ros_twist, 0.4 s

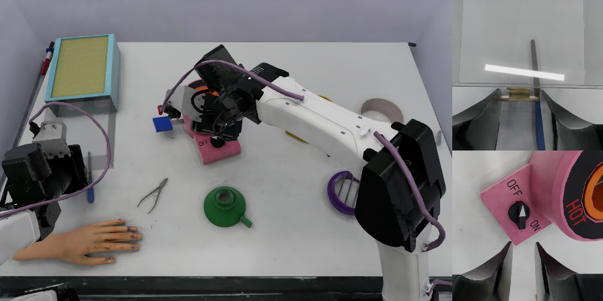R 379 23 112, 31 38 -87, 95 -13 28, 21. L 314 363 42, 81 11 -58, 14 -99 0, 39. Camera -35 16 727, 51 -1 -86, -1 -100 1

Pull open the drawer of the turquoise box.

right_twist: {linear: {x: 0.000, y: 0.000, z: 0.000}, angular: {x: 0.00, y: 0.00, z: 0.00}}
right_gripper: {position: 0.022}
left_twist: {linear: {x: -0.001, y: 0.000, z: 0.000}, angular: {x: 0.00, y: 0.00, z: 0.00}}
left_gripper: {position: 0.000}
